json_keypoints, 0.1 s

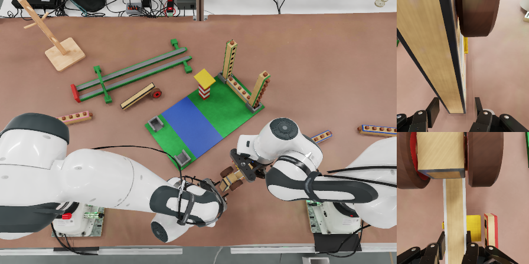R 109 -177 112, -5 9 -99, 84 55 1, 31. L 33 -69 56, 40 -59 -70, -84 -55 -2, 53. Camera -87 15 1036, 35 1 -94, -1 -100 -1
{"right": {"points": [115.2, -188.3, 231.1, 87.2, -191.4, 111.7, 130.3, -163.3, 111.9]}, "left": {"points": [-15.2, 1.2, 140.9, 2.5, -89.0, 55.5, 63.5, -49.3, 57.2]}}

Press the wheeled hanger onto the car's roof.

{"right": {"points": [113.5, -187.2, 230.4, 98.4, -181.7, 111.0, 115.2, -170.7, 111.1]}, "left": {"points": [-14.2, 2.2, 142.8, 3.4, -88.3, 57.8, 64.5, -48.2, 59.2]}}
